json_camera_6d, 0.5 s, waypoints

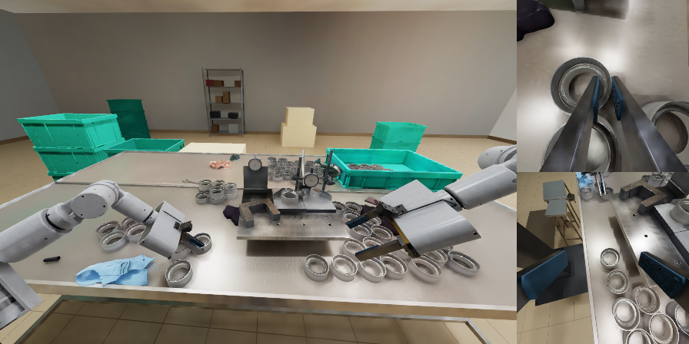R 243 163 427, -69 56 45, 24 -41 88, 94. L -200 256 587, 60 65 46, 20 43 -88, 14. Base. Camera 512, 1 -90 -43
{"right": {"position": [0.243, 0.163, 0.427], "rotation": [-0.679, -0.719, -0.147, 0.243, -0.410, 0.879], "gripper": 0.094}, "left": {"position": [-0.200, 0.256, 0.587], "rotation": [0.771, -0.624, -0.126, 0.203, 0.428, -0.881], "gripper": 0.014}, "base": [0.000, 0.000, 0.000]}

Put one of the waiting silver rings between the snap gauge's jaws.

{"right": {"position": [0.243, 0.163, 0.427], "rotation": [-0.679, -0.719, -0.147, 0.244, -0.410, 0.879], "gripper": 0.094}, "left": {"position": [-0.162, 0.125, 0.533], "rotation": [0.776, -0.619, -0.122, 0.201, 0.426, -0.882], "gripper": 0.000}, "base": [0.000, 0.000, 0.000]}
